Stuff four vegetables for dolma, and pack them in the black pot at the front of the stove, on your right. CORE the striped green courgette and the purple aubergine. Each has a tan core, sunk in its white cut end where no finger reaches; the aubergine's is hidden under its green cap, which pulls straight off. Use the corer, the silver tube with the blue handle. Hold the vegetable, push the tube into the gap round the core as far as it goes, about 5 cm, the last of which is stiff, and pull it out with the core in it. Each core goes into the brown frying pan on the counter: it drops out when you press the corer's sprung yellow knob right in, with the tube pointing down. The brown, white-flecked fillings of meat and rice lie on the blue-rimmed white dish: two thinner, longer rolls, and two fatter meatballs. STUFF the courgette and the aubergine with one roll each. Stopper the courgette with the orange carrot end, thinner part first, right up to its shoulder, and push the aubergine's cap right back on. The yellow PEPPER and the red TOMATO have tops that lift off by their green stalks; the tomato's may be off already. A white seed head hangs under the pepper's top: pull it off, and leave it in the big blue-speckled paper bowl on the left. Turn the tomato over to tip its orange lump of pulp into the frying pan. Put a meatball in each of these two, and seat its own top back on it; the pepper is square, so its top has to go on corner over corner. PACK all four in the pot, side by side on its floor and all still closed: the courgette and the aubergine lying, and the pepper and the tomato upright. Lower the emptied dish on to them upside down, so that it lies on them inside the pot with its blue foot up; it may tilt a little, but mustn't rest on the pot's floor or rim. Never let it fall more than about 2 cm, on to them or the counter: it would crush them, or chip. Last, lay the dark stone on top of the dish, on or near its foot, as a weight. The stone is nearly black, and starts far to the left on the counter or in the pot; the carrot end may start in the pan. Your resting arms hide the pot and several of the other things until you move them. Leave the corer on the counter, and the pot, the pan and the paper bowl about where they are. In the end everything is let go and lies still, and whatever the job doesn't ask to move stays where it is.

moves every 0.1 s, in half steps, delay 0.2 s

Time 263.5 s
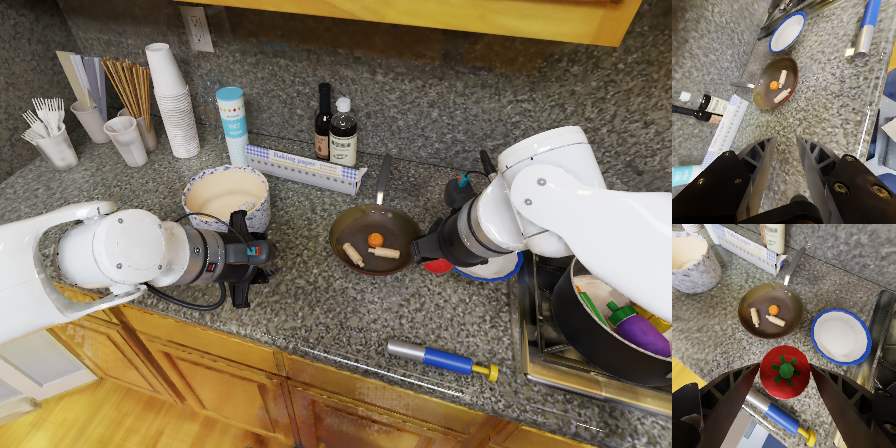C546 R542627353490587549598500520058e592560251 L473637356546572551506555417025e379568269

R572500503500504502490e512500473 L569522499510510506500
R576498502500506498490 L567524500510510506500
R575496504500506500490 L569524499510510506500
R572502503 L568522504510508506500
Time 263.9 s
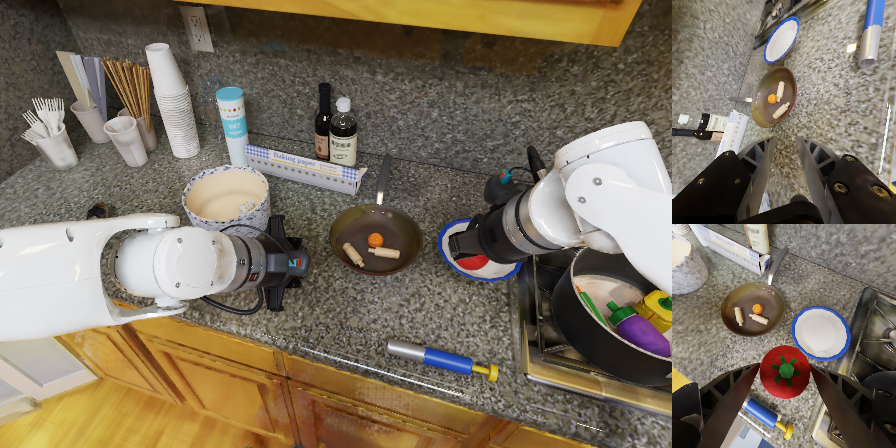C546 R556626354491587549598500518058e596562245 L487640358547570553498561421025e389561279

R573504505500506502490 L568522504509508504500
R574504502500506500490 L566522504510510506500
R574500502 L566522504510510506500
R576498502500506498490 L566520504510508506500
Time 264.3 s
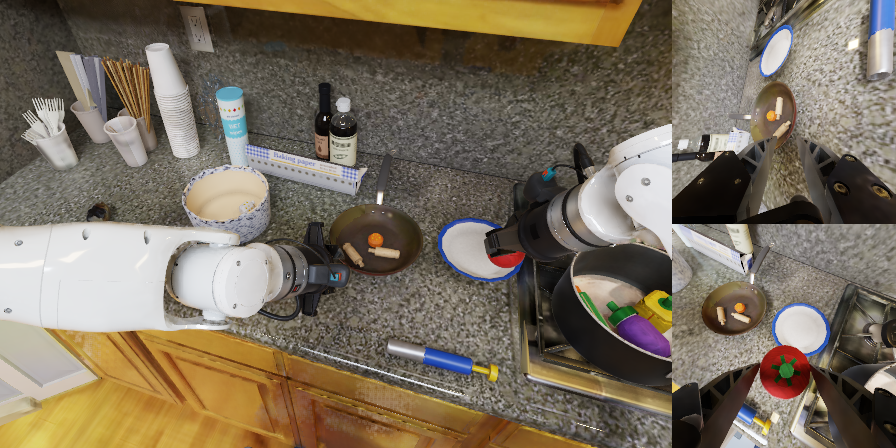C546 R570626355492587549599500516058e598563242 L501643359548568556491567426025e401558289

R576498502500506500490 L566522504510508506500
R574498502500504500490 L569520506511508506500
R576502502 L565520506509508504500
R574502502500506500490 L566520504509508504500
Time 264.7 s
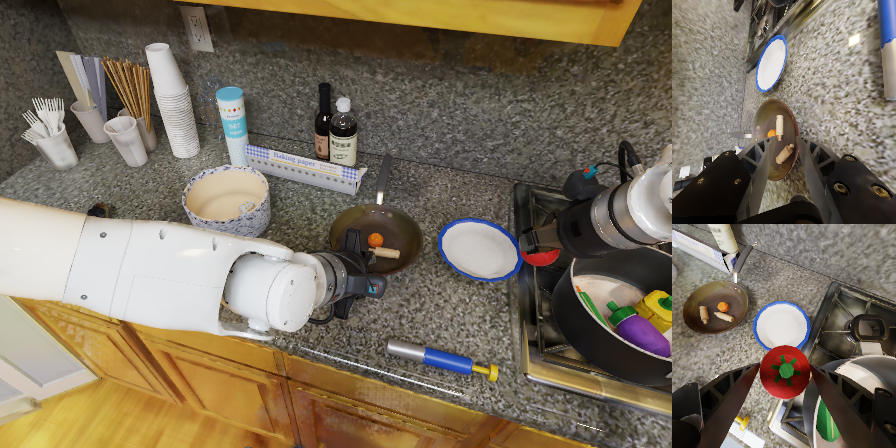C546 R584626355493587550599500514058e598562240 L515647360549565558483572433025e414557297

R574506500500506500490e494488499 L567518506511508506500
R573510498e491484504 L568520504510510506500
R577502498499504496490 L565520506510508506500
R570496503500506498490 L563518507511506504500
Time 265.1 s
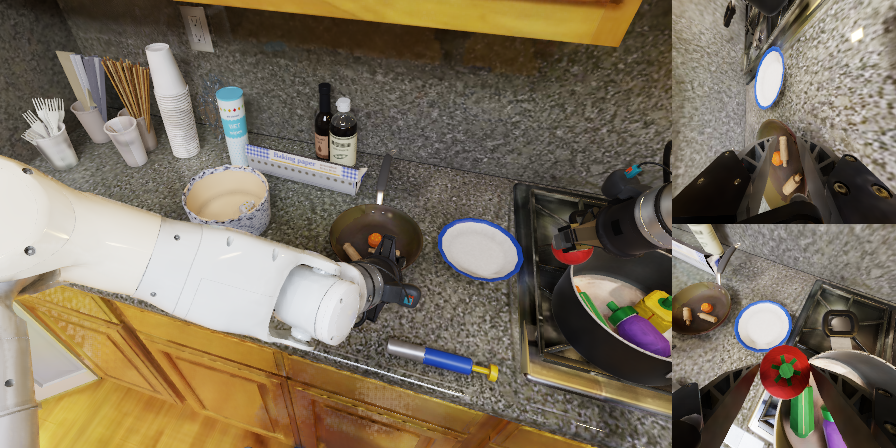C546 R598626356493586550599501511058e598561240 L529650361550563559476576440025e428559303

R566502502 L561516505511508504500
R562508501 L555516507509508504500
R559510497498504498490e486490519 L551514507507506505500
R553510499e484488520 L544514503507504505500
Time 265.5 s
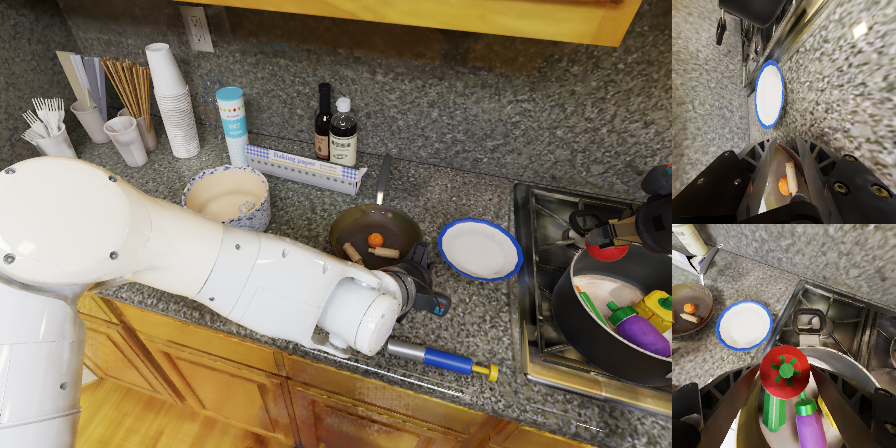C546 R613625356495586550600500509058e596560243 L543653362552559561470580448025e442563306

R547504498 L537512502507504503500
R529504500500502498490 L523510501
R524510497 L517506502502502502500
R522508497 L519506502
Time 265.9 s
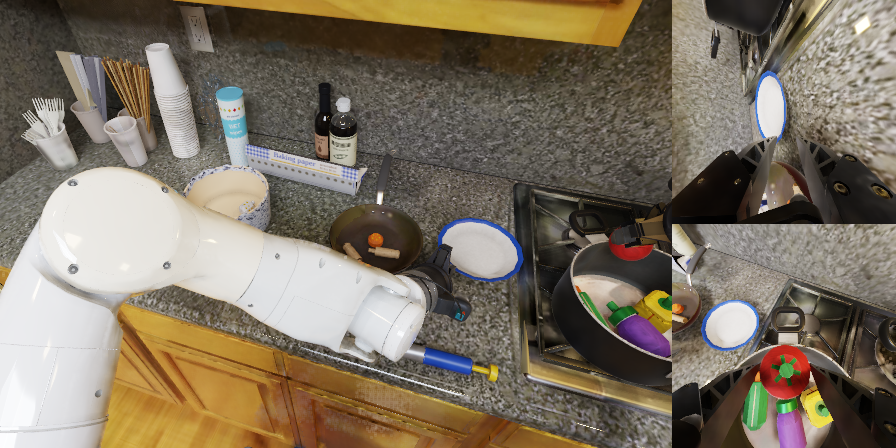C546 R621625357496586550600500507058e594559246 L551655363553558562467581452025e449565306

R524508497 L518508500502502502500
R516508497e490494512 L510508500
R514508497498502500490e488492513 L508506500502502502500
R516504497 L510506500
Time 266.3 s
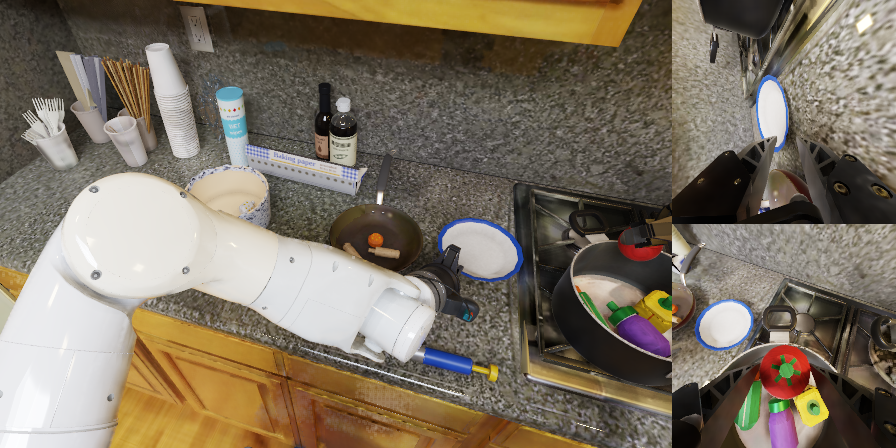C546 R625625357496586551600500507058e594560248 L554656363553557562466582454025e452566306

R516500501 L510508500
R510506498 L504508499
R509510496 L504506499500502502500
R512508497 L508506498
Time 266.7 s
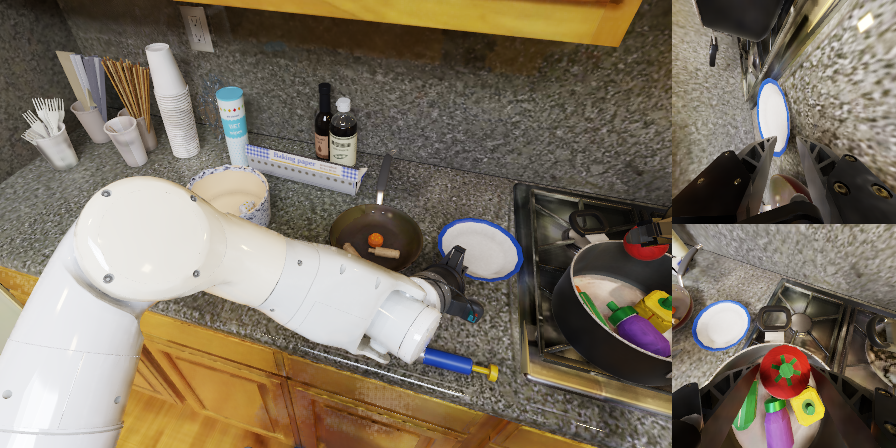C546 R627625357497586551600500506058e592559250 L556656364553557563465582455025e454567306

R510508498 L504506501
R505508497 L500506500
R501508496 L498506498
R502506498 L498506498
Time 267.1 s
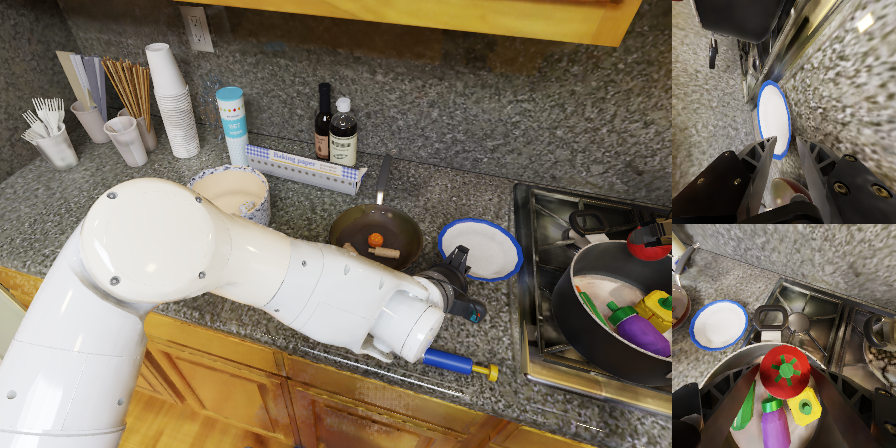C546 R629625357497586551600500506058e592560250 L557656364554557562464582456025e455567306

R502506498 L498506498
R502506498 L498506498
R501506496 L498506498
R501506496 L500504498
R501506496
R503506497
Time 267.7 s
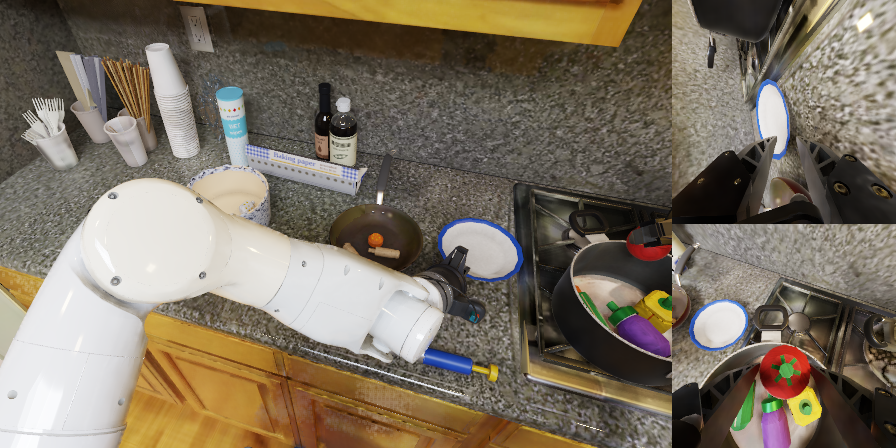C546 R628625357497586550600500506058e592560250 L557657364553557562464582456025e455568306

R503506497
R503504497
R502504498
R502504498
R502504498
R502504498
R502504498
R502504498
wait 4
R500514498500502500490 L502508510
R499528496 L506514519
R493542497502504502490 L508520529
R494550499 L513522532502500500500
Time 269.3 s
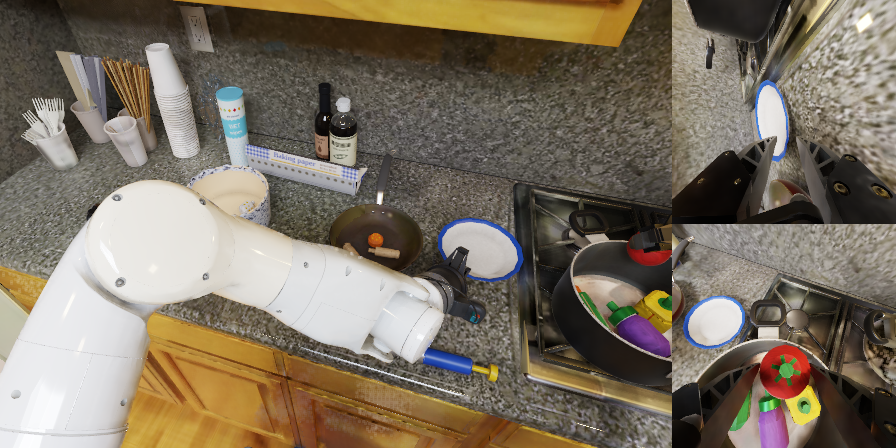C546 R629629356498587549600499505058e593561249 L558659365554557562464582456025e457569306

R491558498 L512522528
R494560499 L513522524
R494564499 L512514520
R494564499 L510512516
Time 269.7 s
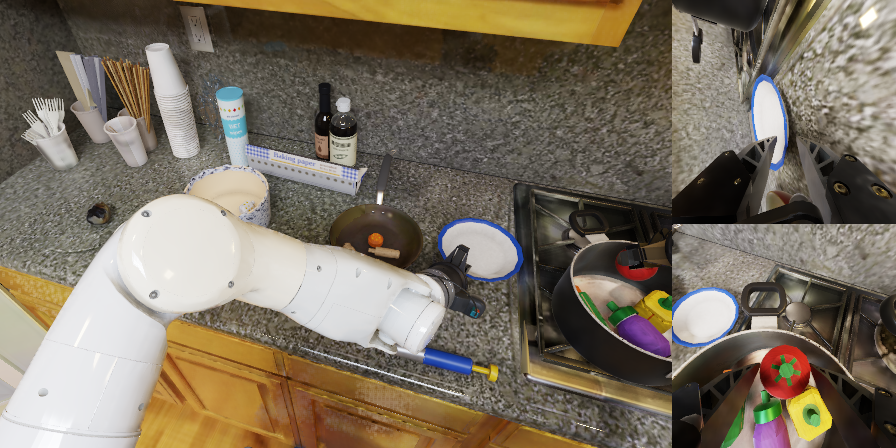C546 R629639355499586551600499503058e596563247 L561662370554557562464582456025e460573306

R496556499 L505506511500498502475
R496548499 L499502506500498502475
R496532501 L499498504502500500490
R494524501 L499496504
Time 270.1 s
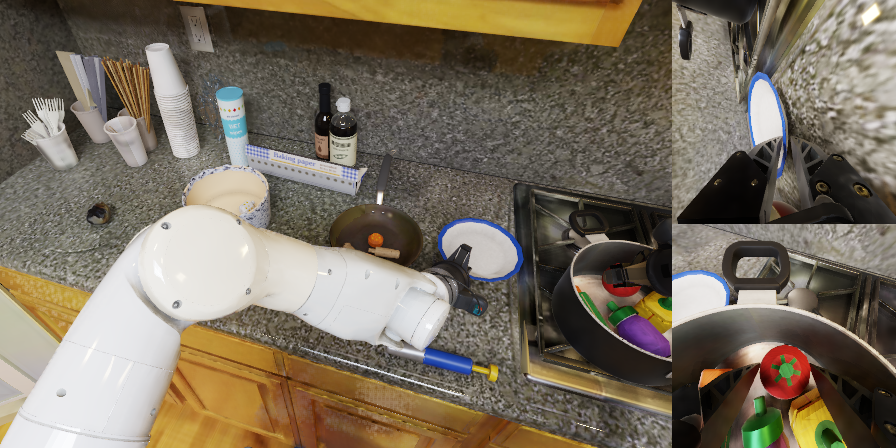C546 R629650355499586551600499503058e597567248 L562665372553557562464582456007e462575306

R495510503500502502514 L499496504
R494502501500502502511 L498496502
R497498503500500502508 L498496502
R497498503 L501496504
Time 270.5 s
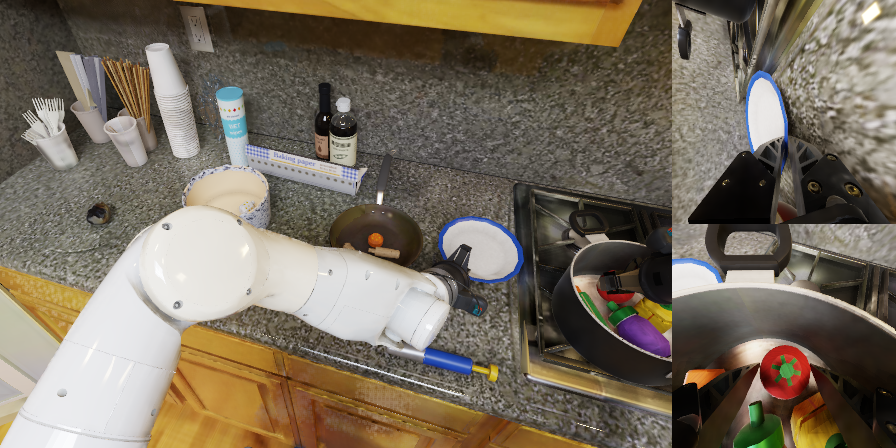C546 R629655355499586550600499503064e598569248 L562665372553557563464582456004e462576306

R498498502 L501496504
L501496504
L499478504
L498460502
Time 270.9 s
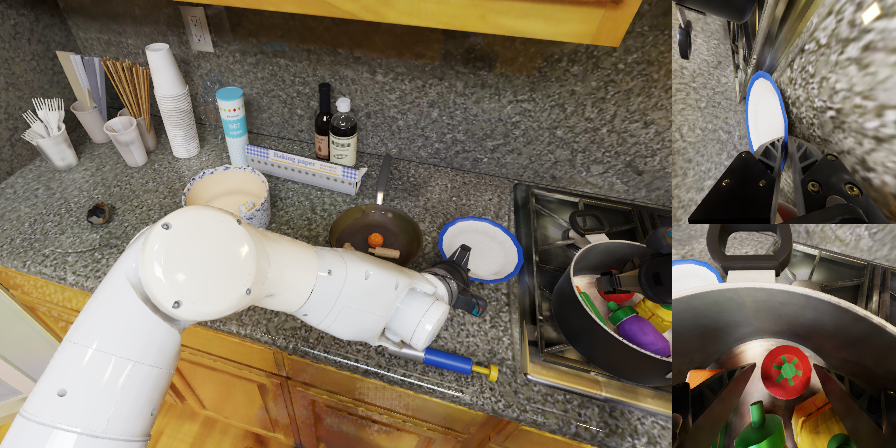C546 R629655355499586550600500503068e598569248 L562665372553557563464582456004e462574306

R498484502 L496436501497498497497
R498470502 L496424499494498493497
R499466504 L496434501496500493497
R501446504 L482434494488500484497
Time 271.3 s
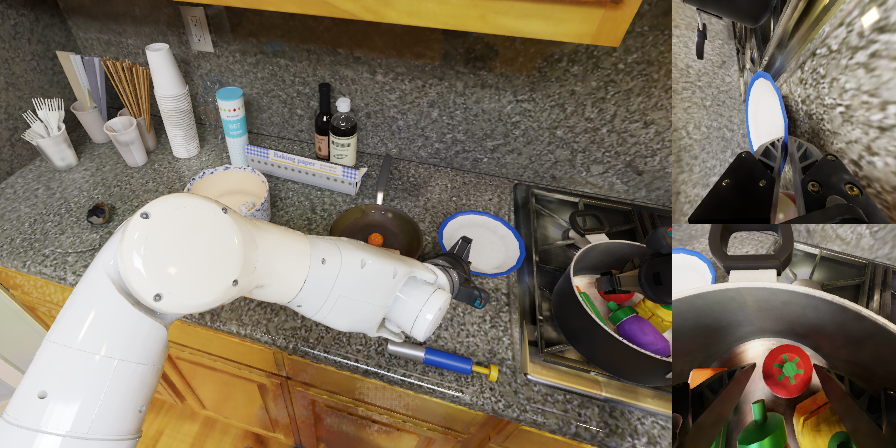C546 R628654355498587550600501503068e598569248 L561657372553558562465582454004e459570306

R502426502 L468426484476498476497
R499406506 L459414490473496471497
R493402506504498499500 L464418485475498471497
R468426505509490502510 L460434484473496471497
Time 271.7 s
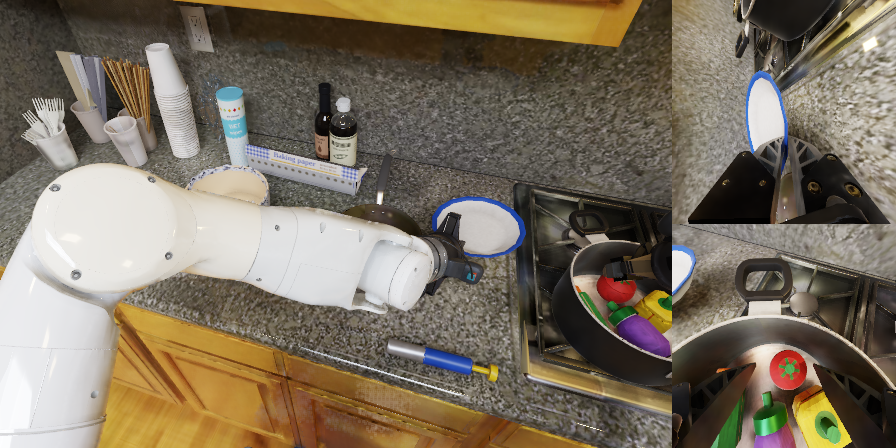C546 R628641355498587550600501503068e597564246 L555642370561558554478578442004e444563305

R449452503513486503510 L462442484473496471497
R434480496511484506505 L462454484473498471497
R430486499513484505500 L462464484473498471497
R428486499514482507500 L460478486473496471497
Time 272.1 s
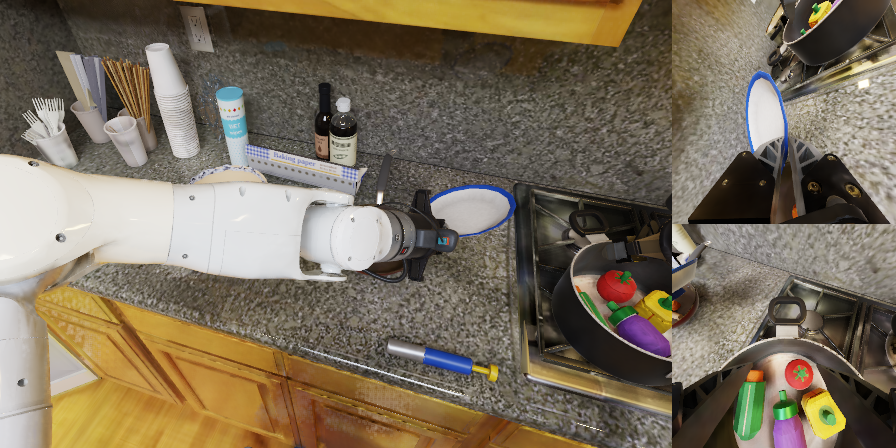C546 R620631355492584554599502510077e596561242 L547632368570555546493569428004e428562304

R426486500514482507500 L460486484473496471497
R428488499514482507500e519522467 L459494482471498471497
R428490499512482508500e518526471 L460494484471498471497
R429490501512484508500 L460496486473496471497
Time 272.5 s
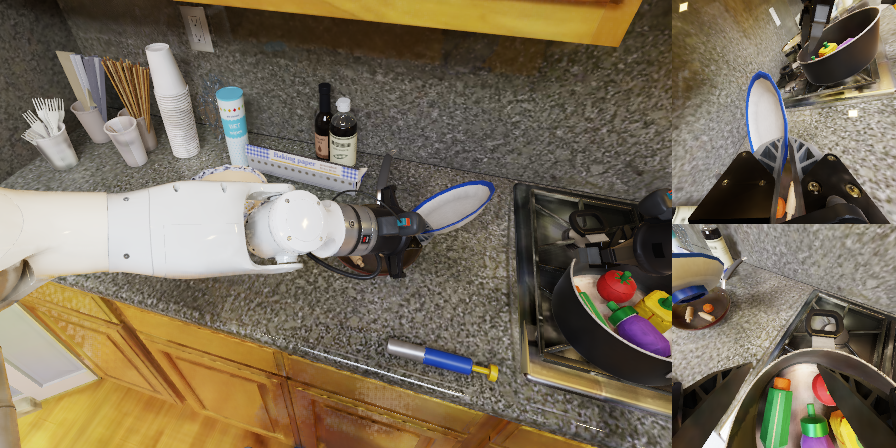C546 R603629355480577561597505525077e600562234 L537629364581546536510550414004e411568301

R428496497512482508500 L460496484473496471497
R428494497512482508500 L459496482472498473497
R430492497511484506500 L458496487472498473497
R428490499513482505500 L459494489473496471497
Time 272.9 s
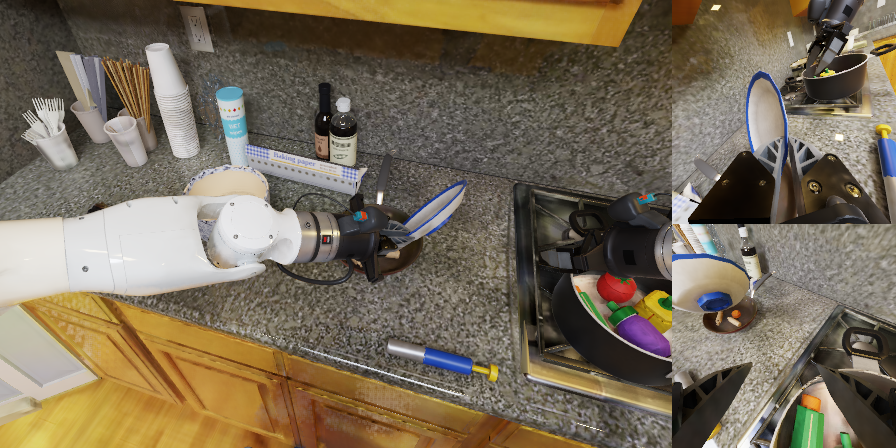C546 R589628355468570564592508537077e602566230 L528629361588536530520528406004e400575297

R428490499514482507500 L458496487473496471497
R428494497512482508500e509524494 L458498485473496471497
R427500495510482506500e510526498 L458498487471496471497
R427500495510482508500 L458502485471498471497
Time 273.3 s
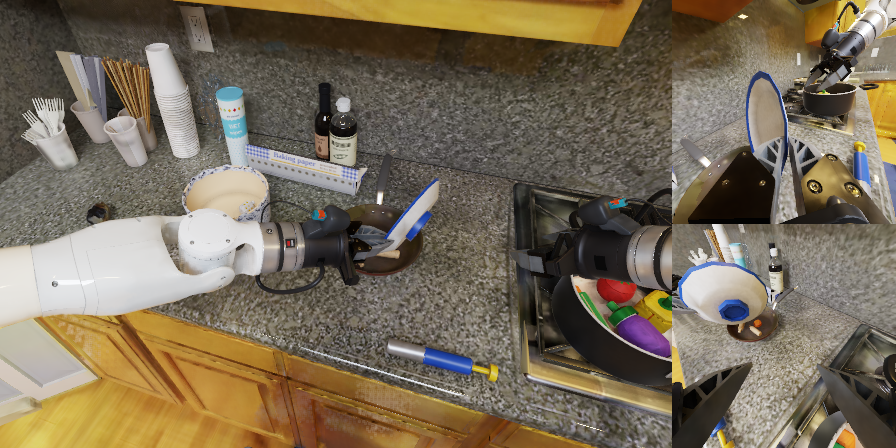C546 R576626356459563566587507548077e604568228 L520628359593525527526507404004e392581293

R427500495512482508500 L456502487473496471497
R427500495511484506500 L453506492474494473497
R429500495510484506500 L455508489472496473497
R428498497510482506500 L456508487472498473497
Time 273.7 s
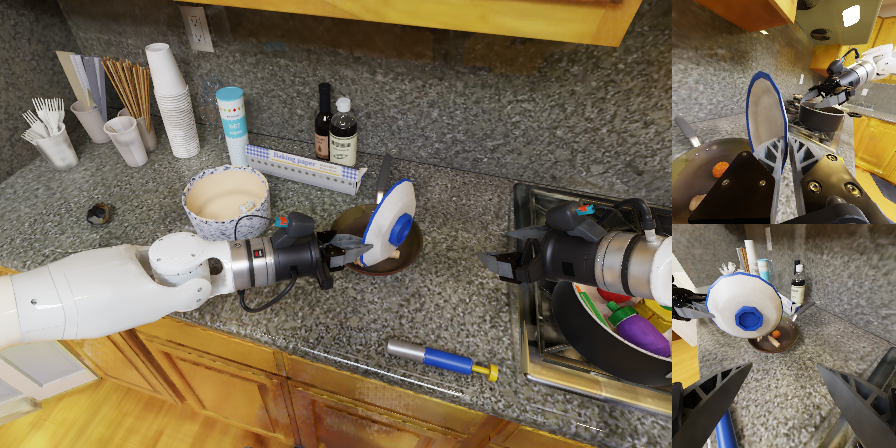C546 R561625356448555565580506559077e605572229 L512628356596510525527481405004e386588288

R426498498510482506500 L453510492474496473497
R425500496510482506500e500514520 L458512493474496475497
R427500495510482506500e501516522 L461514492476496476497
R433502494510482506500 L466510493481496480497
